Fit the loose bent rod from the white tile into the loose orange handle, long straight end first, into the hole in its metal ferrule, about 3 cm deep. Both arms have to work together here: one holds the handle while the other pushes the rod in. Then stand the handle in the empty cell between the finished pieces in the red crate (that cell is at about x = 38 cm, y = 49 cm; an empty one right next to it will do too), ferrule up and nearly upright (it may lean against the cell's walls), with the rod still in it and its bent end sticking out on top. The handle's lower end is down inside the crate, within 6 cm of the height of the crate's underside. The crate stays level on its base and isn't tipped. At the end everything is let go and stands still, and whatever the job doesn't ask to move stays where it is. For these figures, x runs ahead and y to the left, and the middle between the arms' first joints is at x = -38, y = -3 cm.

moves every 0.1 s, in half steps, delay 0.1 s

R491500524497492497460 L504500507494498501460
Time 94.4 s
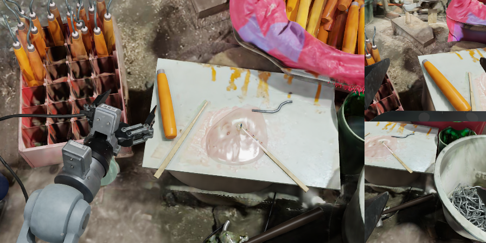C564 R594705277494558581600500507101e577648131 L478705361535527590593500464102e428698207

R484502549497484495460 L507502515488494503460
R474502579496472491460 L516494525480490502468e505514562
R470510597491464486479e671504610 L519496531472488502486e444500610
R467512612490460484491e690478647 L524492536470488504500
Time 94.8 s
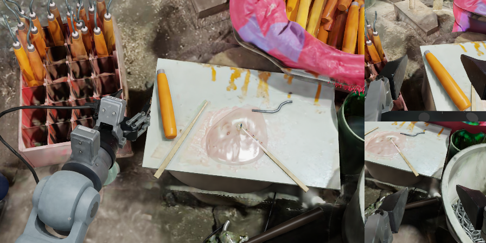C564 R590705289485562577597496522056e594651142 L479708364528541587595496470063e427699217

R465522612488458484500 L524500536469488509500
R470528613488458482500 L522518534463486510500e404422707
R474528614490458482500e606456692 L518520537460484513500e457424696
R476532614490458482500e547520676 L513520542460484513500e501434674
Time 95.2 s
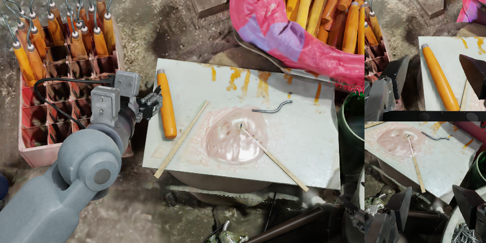C564 R581710312470570565585488551051e626646176 L484709369520560578598492481061e409690249

R475536620488456482500e506570677 L516514546463486510500e533446642
R468538634488454482500e486578696 L512514545467484509500
R465536641488452482500e472556707 L515520540467484507500
R468536632488454482500e458528702 L518526537464484506500e563454593
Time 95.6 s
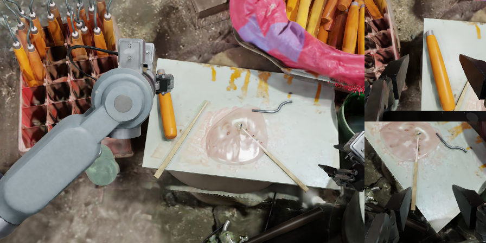C564 R574717333461578548563484576051e628655210 L487713376508580559600495494061e415679277

R476540622488458482500 L511528541465482508500e567446590
R476546614487456480500 L509532541461480509500
R477550609485452479500 L508540537457480507500
R481548592486460483500 L491534543466482512500
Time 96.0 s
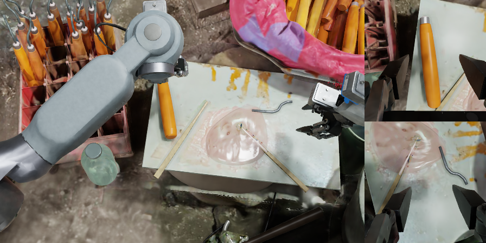C564 R566726357459587526528485595051e615657248 L492721382500594533600498507061e428667295

R488544576489470486500 L489536535472482510500e572428556
R499538549492484490500 L493534522483488506500
R499526533495496495500 L488524519493494504500
R507516515 L493514508
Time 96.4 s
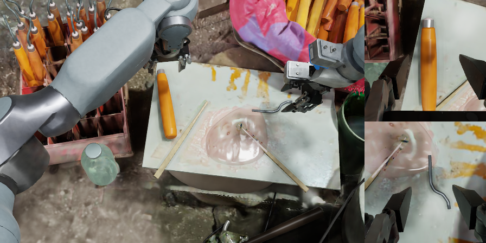C564 R560734371462592512506490599051e596651273 L492727387493598517599504516061e439654306

R507506503 L498502502e497484507
R506500501 Le493486506
L495496505
hold
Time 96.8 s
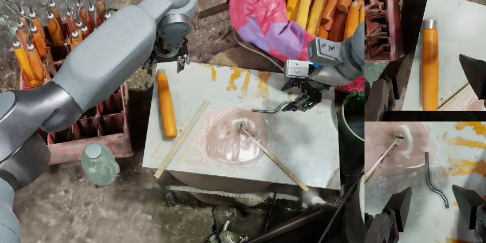C564 R561735372462592511507490599051e593650275 L491728388493599515599505516061e440652307

hold
hold
hold
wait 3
R494516499502500500469 L500518498500500500483
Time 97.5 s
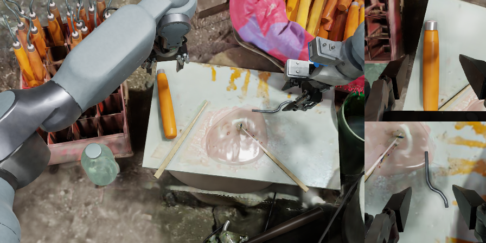C564 R561735372462592511507490599051e593650275 L491728388493598516599505516061e440652307

R487532499502500500469 L500534498500500500483
R478552495500500500479 L493552495498500500488
R475560497498502498495 L491562496e505492505
R479556498 L489558498e506484509
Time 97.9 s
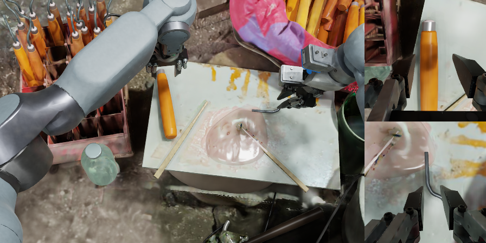C564 R559742372463592513507489599021e591653276 L492735388494599516599503516045e441653307

R484548500 L481544506
R490536500 L489528506
R491526498 L496522501
R496516499 L496518499e506480509
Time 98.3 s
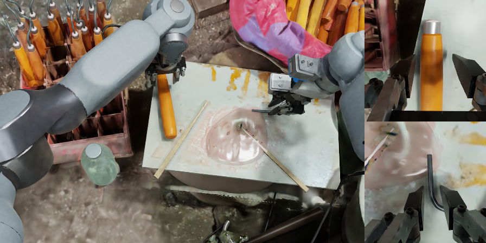C564 R556750372464592512507490599020e585655278 L491743389493599516599504516045e442652307

R496512499 L494514499e503476512
R496508499 L485500507
R496504499 L491500504
R496504499 L496502501
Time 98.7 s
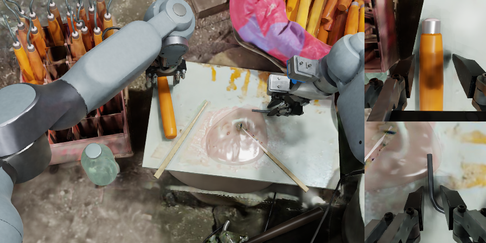C564 R555751373464592512508490599020e583655278 L491745389493599515599504516045e442649309

R496506499
R496504499
R498504498
R498504498
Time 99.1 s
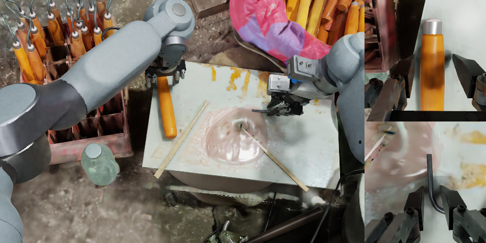C564 R555751373464592512508490599020e583655278 L490745389493599515599505516045e442649309

R498504498
R498504498500500500480 L498500500498500500460
R498504498500500500480 L498500500498500500460
R498504498500500500490 L502498500500500500467
L504498499500500500474
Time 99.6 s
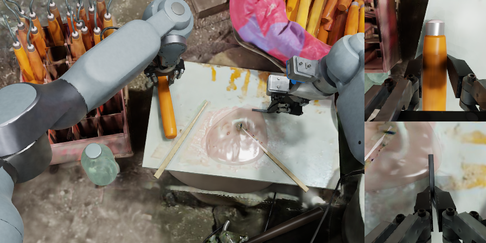C564 R555751373464592512508490599005e583655278 L490745389493599515599505516026e443649309

L502500498500500500474
L500500500500500500474
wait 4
R496484499502498500496 L501484496500502498490
R494464499504496499496 L503468493502504498490
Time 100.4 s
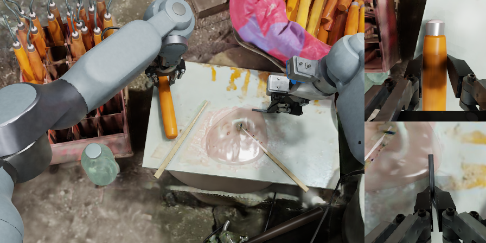C564 R555751372464592512508490599005e584655278 L490744389493599515599505516026e441649308

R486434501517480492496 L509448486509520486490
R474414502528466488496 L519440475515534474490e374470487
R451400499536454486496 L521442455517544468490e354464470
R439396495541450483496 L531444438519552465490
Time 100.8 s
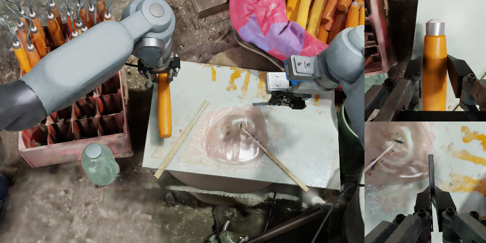C564 R553739372468593519491477597005e595653272 L491735386509597522600491500026e423645306

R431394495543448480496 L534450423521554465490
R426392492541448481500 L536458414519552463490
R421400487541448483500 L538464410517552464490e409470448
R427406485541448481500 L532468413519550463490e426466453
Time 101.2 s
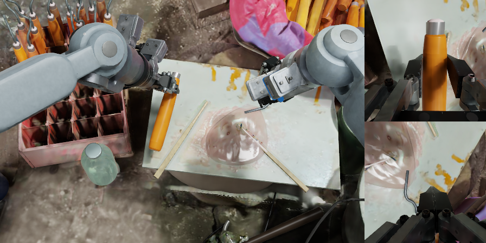C564 R541719372471589536454454576000e605649267 L498724372544586526586468460027e400641296

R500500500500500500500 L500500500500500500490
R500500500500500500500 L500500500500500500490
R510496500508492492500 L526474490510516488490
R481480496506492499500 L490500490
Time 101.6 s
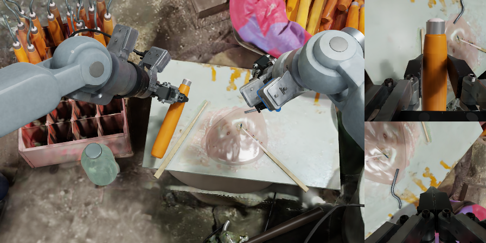C564 R537714371472587541442451565000e608647266 L502721367556579524576462448027e394638293

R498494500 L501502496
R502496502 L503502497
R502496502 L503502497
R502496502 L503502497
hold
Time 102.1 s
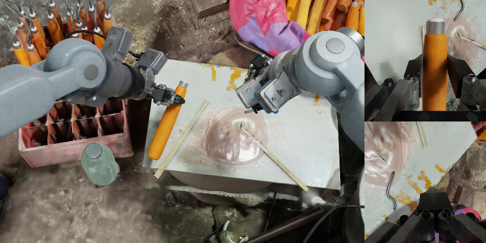C564 R536713370471586541441450563000e608647266 L501721366557579524576462447027e393638291

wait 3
R513502501492506500540
R526506505484514500540
R539518512475524499540
R552532511469530497521
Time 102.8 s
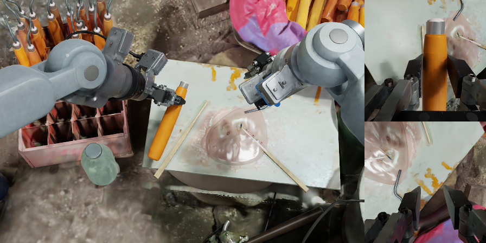C564 R539714370474590536445456571035e606646268 L501722366557579524575462447027e393638291

R558554512465532498509
R556570514463534498500
R547576510467532497500
R535570509473528498500
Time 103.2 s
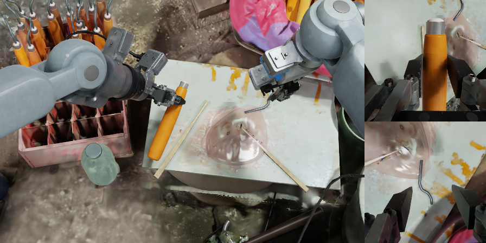C564 R549725372482597517462478590049e595645276 L501722366557579524575462447027e393638291

R522554505483516498500
R513540505494508499500e473492516
R507520503e493490508
R508506500
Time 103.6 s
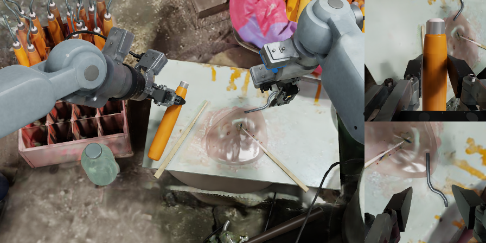C564 R552735373484598508472487595049e586645282 L501722366557579524575462447027e393638291

hold
hold
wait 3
R498516500500500498470
R494530501500500498470
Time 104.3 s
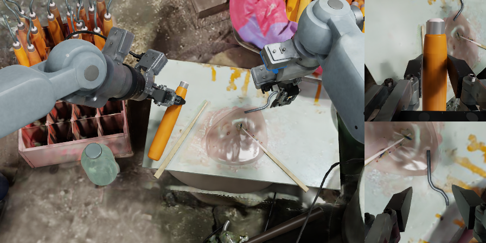C564 R553735374484598509472487595045e585645282 L501722366557579524575462447027e393638291

R490548500498500500480
R492560500498500500495
R498556498
R497548497
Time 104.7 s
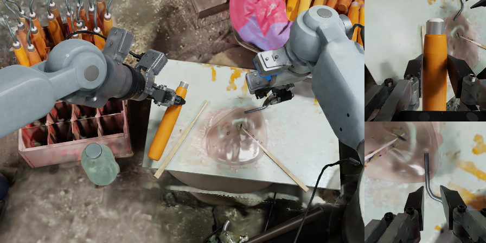C564 R551744374484598509472487595020e580647283 L501722366557579524575462447027e393638291

R500534498
R500526498
R500516498
R499512496
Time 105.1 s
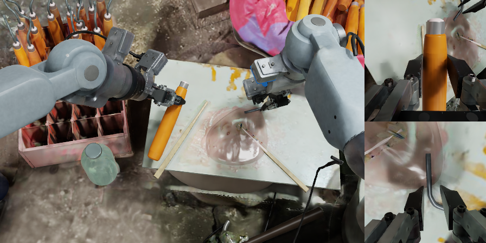C564 R550750375484598509472487595020e575649284 L501722366557579524575462447027e393638291

R500508498
R498506498
R497504497
R497502497
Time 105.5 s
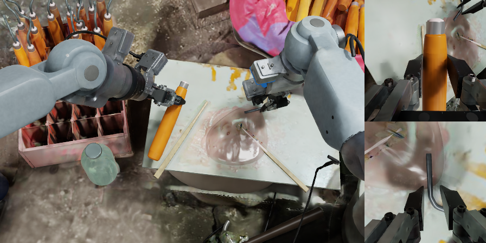C564 R550751375484598508472488595020e574649284 L501722366557579524575462447027e393638291

hold
R502504498
hold
hold
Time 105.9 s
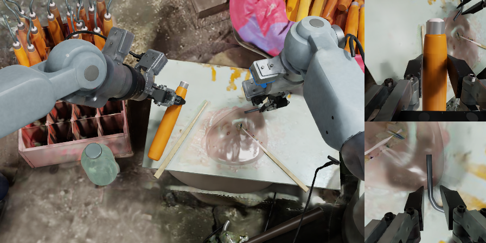C564 R550751375484598508472488595020e575649284 L501722366557579524575462447027e393638291

hold
hold
R500502498500500500480
R500502498500500500480
R500502498500500500490
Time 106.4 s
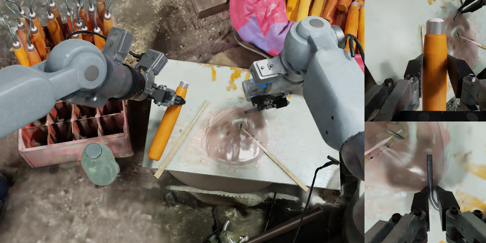C564 R550751374484598508472488595008e575649284 L501722366557579524575462447027e393638291

hold
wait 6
R500488500
R498478500 L500500498
R490452502510494498496 L501498494499504496490
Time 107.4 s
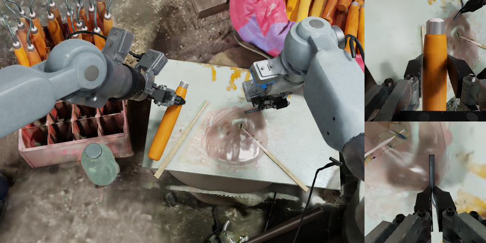C564 R550750374485599508472488595005e577649283 L501722366557579524575462447027e393638292

R482432504518486498496 L500498490498508492490e495468507
R465414498530474496496 L494502483497512488490e493460506
R448404495538466496496 L490500482497518488490
R430398487542460495496 L490500474497520486490
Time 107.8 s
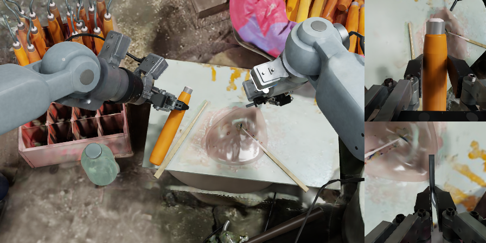C564 R549738374487597521462475589005e592647277 L503721362565574517567455441027e392634292

R424396482542462495496 L493498469497520484490
R416400473542460495496 L494500462494520483490
R418406471543460493496 L495502458494520483490e499486504
R416422463544460494496 L494502462497520484490e504484507
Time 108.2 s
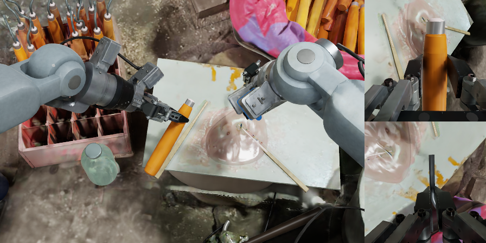C564 R536719371483587546439454565005e607644268 L504720353576565502549445432027e391633291

R418434461542462495496 L493502467497520484490
R427460457534468495496 L498500472497516486490
R431476454528474496496e513516477 L497504476498514490490
R453496461514486499496e503520485 L499502484499508494490
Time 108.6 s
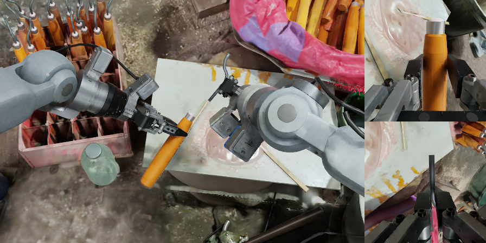C564 R521707364473572564425443532005e613643263 L504720345582556490533439428027e392632292

R466506468 L499502494
R485500489
R491498496 Le500490502
L496500501e501490504
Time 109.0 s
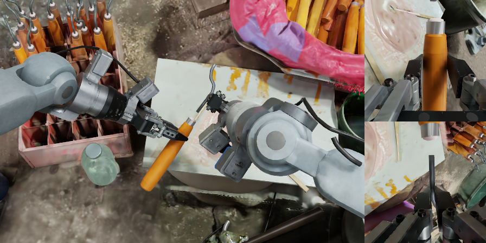C564 R516708359470570565424442528005e613645261 L504720343583555488530438427027e392633293

L497498503
L501496504
L501496504
L500496502
L500496502
hold
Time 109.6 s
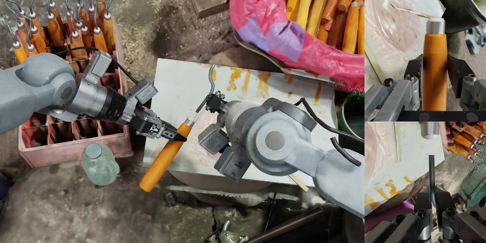C564 R516708359470570565424442527005e613646261 L504720343582555488530439427027e392632293

hold
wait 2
R495500495503498495496
R492500492505498493496
R487506487
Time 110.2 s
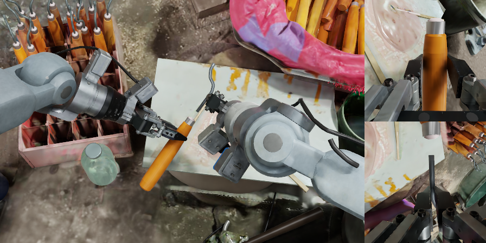C564 R516708359472569567422443526005e613645262 L504720343583555488530439427027e392632293

R487508487
R494508489
R497506495
hold
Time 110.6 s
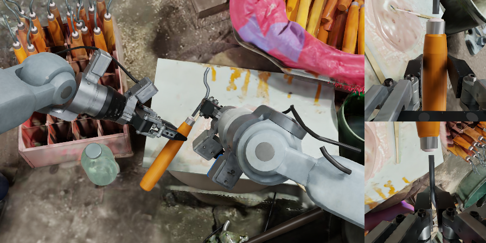C564 R513708357472569567421444525005e612646262 L504720343583555488530439427027e392632293

hold
R501504496
R501506494
R499506494
R499506496
R499506496
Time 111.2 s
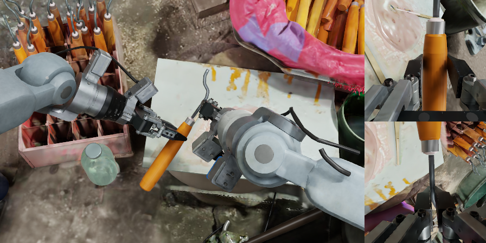C564 R513709356472569567421444525005e612646262 L504720343583555488530439427027e392632293

R499506494
R497504495
R497504495
R494506493
